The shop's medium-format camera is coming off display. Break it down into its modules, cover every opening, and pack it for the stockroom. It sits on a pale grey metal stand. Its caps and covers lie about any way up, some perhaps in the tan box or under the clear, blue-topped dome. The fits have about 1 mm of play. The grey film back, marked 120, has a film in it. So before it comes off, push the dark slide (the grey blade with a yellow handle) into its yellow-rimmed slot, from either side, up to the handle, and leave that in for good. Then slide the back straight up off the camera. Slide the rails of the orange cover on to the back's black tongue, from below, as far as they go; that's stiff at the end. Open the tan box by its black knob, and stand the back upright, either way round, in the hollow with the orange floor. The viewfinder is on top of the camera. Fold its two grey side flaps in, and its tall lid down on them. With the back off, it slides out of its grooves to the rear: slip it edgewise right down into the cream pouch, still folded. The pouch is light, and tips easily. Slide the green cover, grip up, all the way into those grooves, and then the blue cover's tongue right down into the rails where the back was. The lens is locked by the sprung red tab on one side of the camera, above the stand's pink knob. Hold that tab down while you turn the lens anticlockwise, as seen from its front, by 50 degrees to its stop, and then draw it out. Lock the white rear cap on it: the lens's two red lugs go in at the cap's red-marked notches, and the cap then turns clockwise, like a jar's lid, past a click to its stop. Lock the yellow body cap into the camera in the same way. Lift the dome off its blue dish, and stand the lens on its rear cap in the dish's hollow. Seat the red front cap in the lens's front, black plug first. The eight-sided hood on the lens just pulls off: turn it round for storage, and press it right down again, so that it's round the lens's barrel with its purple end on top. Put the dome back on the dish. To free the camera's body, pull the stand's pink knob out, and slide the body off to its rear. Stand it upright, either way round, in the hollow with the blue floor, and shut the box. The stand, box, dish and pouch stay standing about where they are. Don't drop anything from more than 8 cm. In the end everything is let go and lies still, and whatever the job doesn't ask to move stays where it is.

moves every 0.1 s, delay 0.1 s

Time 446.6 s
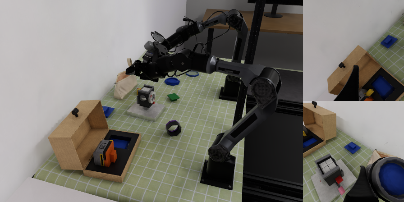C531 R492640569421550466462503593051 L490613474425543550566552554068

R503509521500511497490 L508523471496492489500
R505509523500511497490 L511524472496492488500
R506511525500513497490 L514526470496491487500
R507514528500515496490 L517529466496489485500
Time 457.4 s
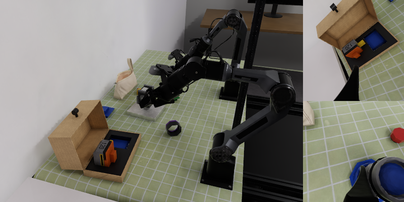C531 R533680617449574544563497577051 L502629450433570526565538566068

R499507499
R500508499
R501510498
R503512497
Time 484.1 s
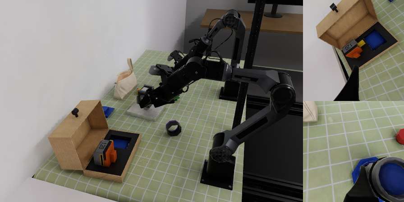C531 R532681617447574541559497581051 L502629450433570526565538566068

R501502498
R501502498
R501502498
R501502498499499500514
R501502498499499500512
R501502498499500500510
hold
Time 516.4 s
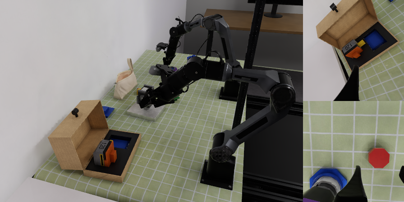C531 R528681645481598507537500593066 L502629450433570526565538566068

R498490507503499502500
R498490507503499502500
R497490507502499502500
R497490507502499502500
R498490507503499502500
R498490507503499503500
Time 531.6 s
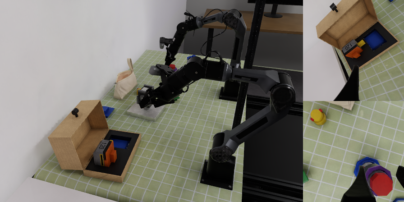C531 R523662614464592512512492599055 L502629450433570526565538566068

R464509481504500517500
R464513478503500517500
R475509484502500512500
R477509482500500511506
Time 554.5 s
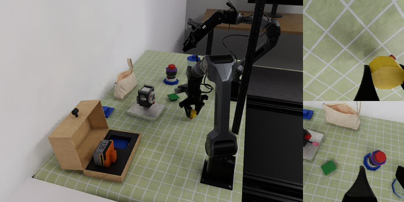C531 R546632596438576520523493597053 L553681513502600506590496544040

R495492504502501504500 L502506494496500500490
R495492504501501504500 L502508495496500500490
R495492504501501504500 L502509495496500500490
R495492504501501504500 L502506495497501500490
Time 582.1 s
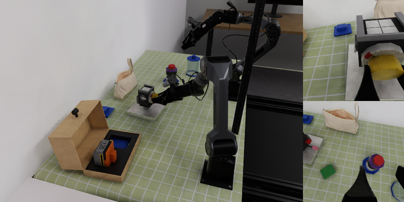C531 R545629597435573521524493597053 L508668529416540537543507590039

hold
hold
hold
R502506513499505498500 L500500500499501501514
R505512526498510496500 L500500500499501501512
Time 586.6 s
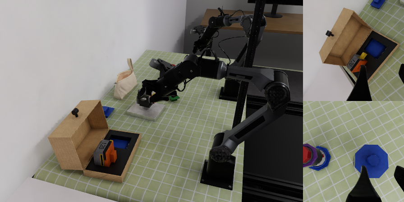C531 R574653638470587540579500561048 L500627456435568534576552540050

R502506497 L506502488498497498500
R502505498 L505502490498497498500
R502505498498501499500 L505502492498497498500
R502505498 L505503492498498498500
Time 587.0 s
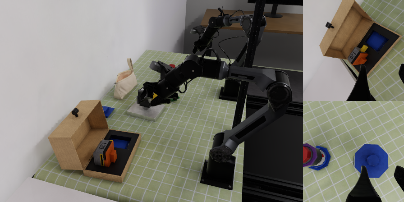C531 R574654638470587539579500561048 L501628452436571529575552540050

R502505497 L505502492499497498500
R502505497 L504502494
R502505497 L504501497
R502504497 L503501499
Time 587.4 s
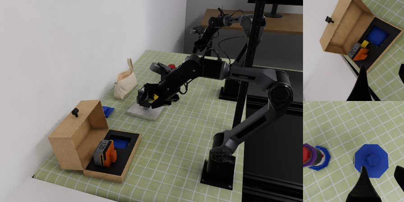C531 R574654638470587539579500561048 L501628449436572525575553540050

R502504497 L503501501
R501504497 L503501502
R501505497 L503501502
R502505497 L503501502
R502504497 L503501502
R502504497 L504501503
R502505497 L504501503
R502505497 L503501503
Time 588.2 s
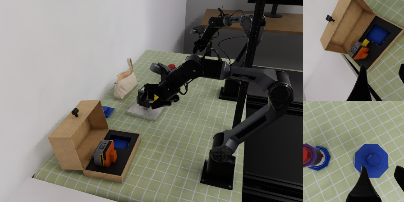C531 R574654638470587539579500561048 L501628448435572524575553540050

R501504497 L502502502
R501504497 L502502502
R502505497 L502502502
R502504498 L503502503
R502504497 L503501503
R501505497 L502501503
R501505497 L502502502
R502504497 L502501502
R502504497 L502501502
R502504497 L502502503
R502504497 L503502503
R502505497 L502501503
R501505497 L502502502
R501504497 L502502502
R502504497 L502501502
R498512501 L502501503
R495518504 L503502503
R494521506 L503502503
R495517503 L502502502
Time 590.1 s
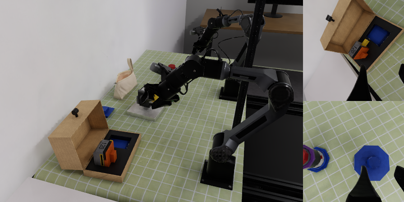C531 R573655639470587539580500560048 L501628448435572524575553540050

R496515502 L502502502
R497514501 L502501502
R497514500 L502502503
R498513500499500498500 L502502503
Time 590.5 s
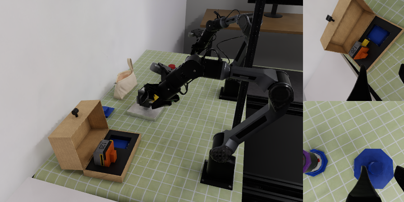C531 R571660641471587539580500560048 L501628448435572524575553540050

R499510499 L502502503
R499511499 L502502502
R499512499 L502502502
R499512498 L502501502
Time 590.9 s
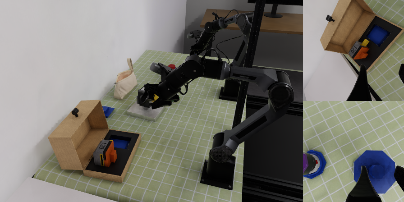C531 R571662642471587540580499560048 L501628448435572524575553540050

R500509497 L502502503
R500507497 L502502503
R501506496 L502501502
R501505496 L502502502
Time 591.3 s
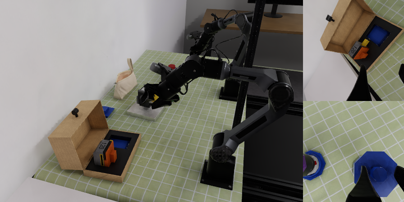C531 R570663643472587540580499560048 L501628448435572524575553540050

R501505496 L502502502
R501505496 L503502503
R501505496 L502502503
R501505496 L502502503
R501505496 L502502502
R501504497 L502502502
R501503498 L502502502
R501502499 L502502502
L502502502
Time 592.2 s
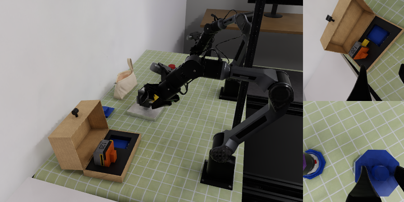C531 R570664642472588539580499560048 L501628448435572525575553540050

L502501502
L502501502
L502502502
L502502502
L502501502
L502502501
L502501501
L502501502
L502502502
L502501502
L502501501
L502501501
R499500499500500500460 L502501501
R500500499500500500460 L502501502
R500500500500500500467 L502501502
R500500500500500500479 L501501501
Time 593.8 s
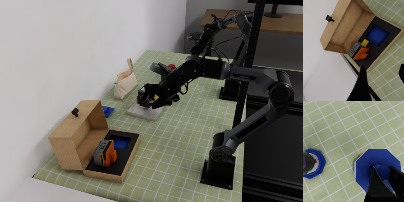C531 R570664642472588539580499560022 L502628448436572525575553540050

R500500500500500500479 L501501501
R500500500500500500479 L501501501
L501501501
L501501501
L501501501
L501501501
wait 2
R500489500
R500479500
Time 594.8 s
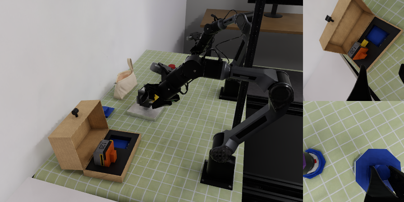C531 R570664642472588538580499560022 L502628449436572525575552541050

R497468499501499501490
R494459499503498503490
R482448496508494505490
R471442491510490507490
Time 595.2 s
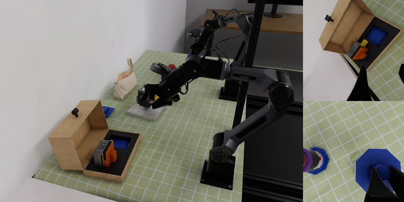C531 R570658640472589536579500562022 L502629449436572525575552541050

R463442484510487507490
R460444479509485507490
R462452476506486505490
R465459476505487504490
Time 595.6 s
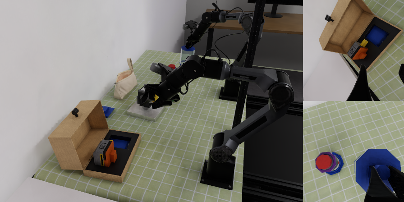C531 R559646636463585538570499571022 L502629449436572525575552541050

R469465478503488503490
R469471477502488502490
R469477476501488500490
R470482476500489500490
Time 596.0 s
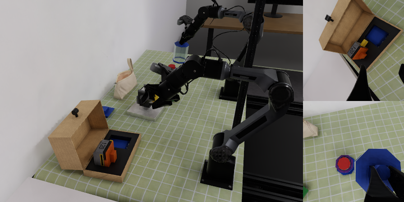C531 R547636628456584532557499582022 L502629449436572525575552541050

R479485484500492500490
R483489487500494500490
R484492489500494499490
R484494488500494499490
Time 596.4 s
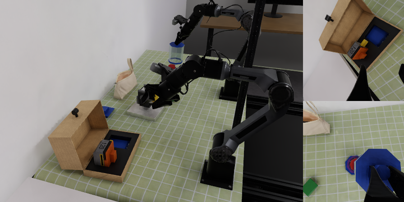C531 R540635622456586526549499587022 L502629449436572525575552541050

R487494490500495499490
R489493493501497500490
R490492495501497500490
R491492495
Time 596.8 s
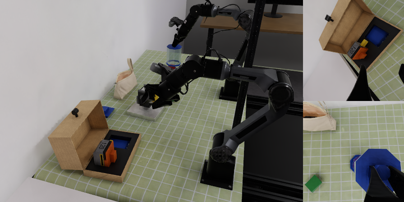C531 R536637618457588522544499590022 L502629449436572525575552541050

R491492495501498501490
R491492495501498501490
R493491497
R495490499
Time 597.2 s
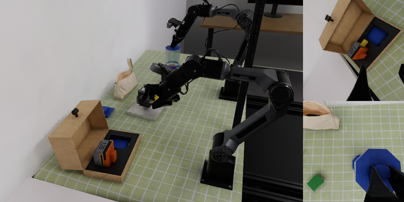C531 R534637616459589520541499591022 L502629449436572525575552541050

R497489501
R497489501
R497489501
R497489501
R497489501
R497489502
R498491501
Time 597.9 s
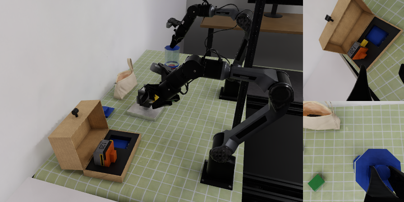C531 R533637616458589520541499591022 L502629449436572525575552541050

R499495501
R500496500
R500496500
R500496500
R500496500
R500496501
R500496500
R500497500
R500497500
R500497500
R500497500
R500497500
R500497500
R500497500
R500498500
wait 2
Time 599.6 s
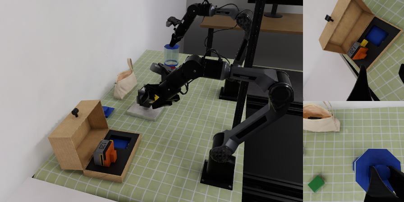C531 R532635616457588521541499591022 L502629449436572525575552541050

R500505500
R500510500
R500518500
R500524500
R500527501
R500527501
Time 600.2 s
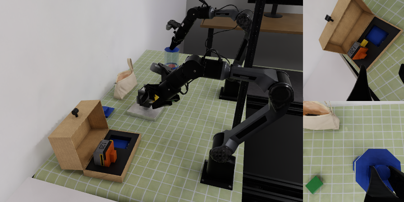C531 R532640616458588520541499591022 L502629449436572525575552541050

R499527501
R499527501
R499527501
R499525501
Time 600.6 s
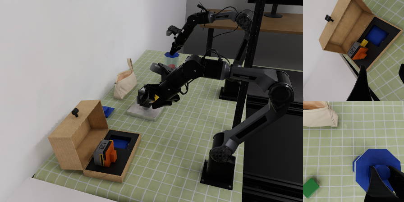C531 R533648616457588521542499591022 L502629449436572525575552541050

R499523501
R499520501
R500518500
R500516500
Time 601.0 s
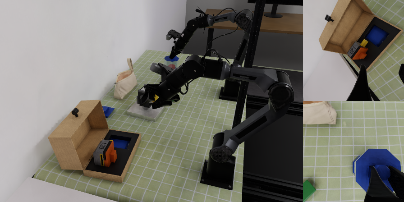C531 R533654617457587522542498591022 L502629449436572525575552541050

R500515500
R500515500
R500515500
R500513500
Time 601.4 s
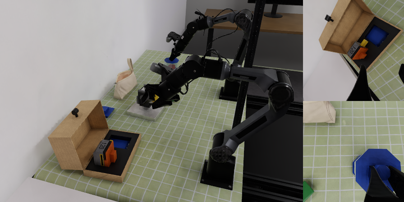C531 R533657617456587522542498591022 L502629449436572525575552541050

R500511500
R500508500
R501507500
R501507500
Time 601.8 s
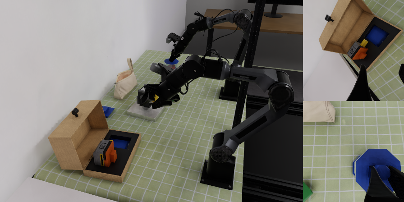C531 R533658617456587522542498591022 L502629449436572525575552541050

R501507500
R501507499
R501507499
R501507499
R501507500
R501507500
R500506500
R500505499
R500505499
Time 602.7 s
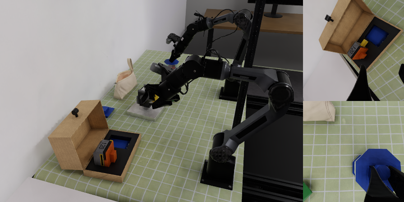C531 R533658617457588522542498591022 L502629449436572525575552541050

R500504500
R500504500
R500504500
R500504500
R500504500
R500504500
R501503499
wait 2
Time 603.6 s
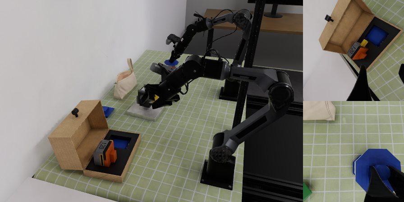C531 R533659616457588521541498591022 L502629449436572525575552541050

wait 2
R500501500
R500502500
R500504500
R500505500
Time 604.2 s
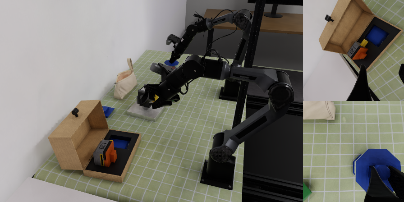C531 R533660616457588521541498591022 L502629449436572525575552541050

R500506500
R499507500
R499507500
R499507500
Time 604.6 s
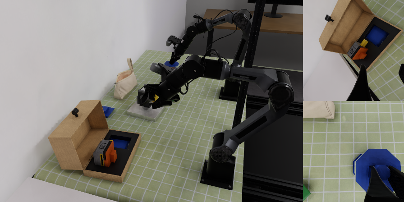C531 R533662616457588521541498591022 L502629449436572525575552541050

R499506500
R500506500
R500500500
hold
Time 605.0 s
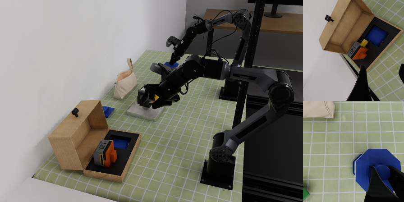C531 R533663616457588521541498591022 L502629449436572525575552541050

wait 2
R500501500500500500514 L496502515502500498506
R500501500500500500512 L491505529505501497506
R501499499500500500510 L489506538507501496506
R504497498 L487506541508500497500
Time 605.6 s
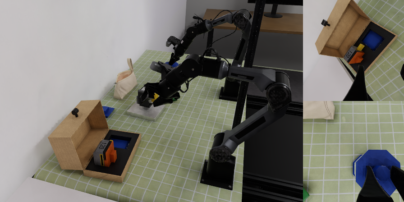C531 R532662617456587522541498591033 L502629454438573529577548542056

R505496497 L487504543508500497500
R506495497 L489504544508500497500
R507495497 L491504544507501498500
R507494497 L493505544507501498500
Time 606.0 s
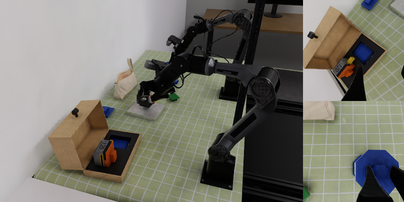C531 R533661616456587522541498591033 L500633469444575536581539545058

R507494497 L495506544507501498505
R506494497 L497507545507501497505
R506494497 L499507545506501497500
R506494497 L501508545506501497500
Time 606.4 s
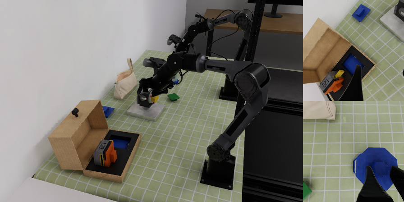C531 R534660616456587522541498591033 L500636483449575541583532546062

R506494498 L503508544506501498500
R505494498 L505509544506501498500
R505494498 L507509543505501497500
R505494498 L509510543505502497500
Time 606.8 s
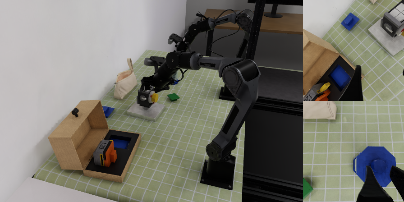C531 R535658615456587522541498591033 L502639495453575545585525546062

R505494498 L510510543505502497500
R505495498 L511511542505502497506
R505495499 L513512542505502497506
R505495499 L514512541504502497500
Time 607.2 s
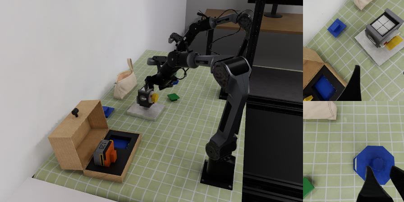C531 R535657615456587521541498591033 L508644509459576550587518545066

R505495499 L516513540504502497500
R505496499 L517513539504502497500
R505496499 L518514539504502497500
R505496499 L519515538504502498500
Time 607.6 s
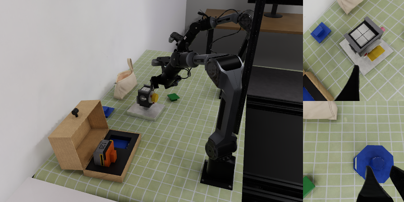C531 R536656615456587521541498591033 L514650521464577552589512544067

R504496499 L520516537504502498500
R504496499 L520516537503502497500
R504496500 L521517536503502497500
R504497500 L522518535503503497500
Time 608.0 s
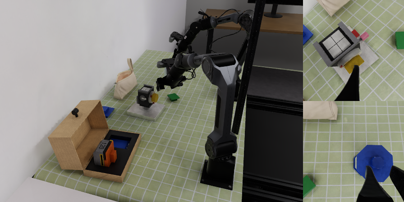C531 R536655614456587521541498591033 L521655530468577554590507543067

R505497499 L522519534503503497500
R505497499 L522521533502503497500
R504498500 L521522532502502497500
R504498500 L520522530501502498500
